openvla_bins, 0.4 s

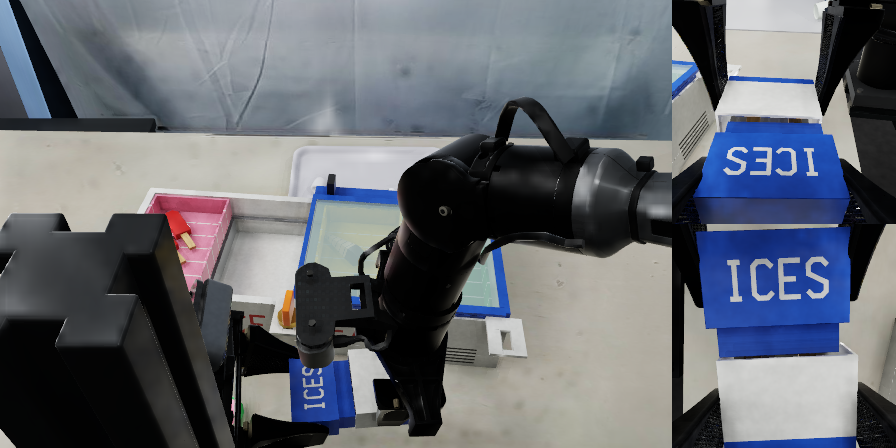R 42 137 526, -16 71 69, -10 -71 70, 63. L -24 153 528, 96 14 26, 10 68 -72, 63. Camera 592, 0 -75 -66

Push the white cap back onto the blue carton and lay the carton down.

120 129 128 128 128 128 56 128 128 127 128 128 128 58
